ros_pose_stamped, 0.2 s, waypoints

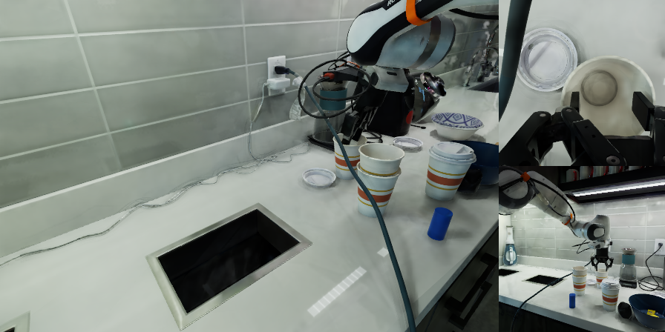R 771 174 112, 16 18 -97, 72 -69 -1, 53. Camera 97 429 397, 89 4 -46, 1 -100 -6
pose: {position: {x: 0.7714, y: 0.1737, z: 0.1117}, orientation: {x: -0.914, y: -0.388, z: -0.108, w: 0.052}}
gripper: {position: 0.0531}

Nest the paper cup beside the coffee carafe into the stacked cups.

pose: {position: {x: 0.7775, y: 0.1765, z: 0.0908}, orientation: {x: -0.912, y: -0.389, z: -0.120, w: 0.051}}
gripper: {position: 0.0525}
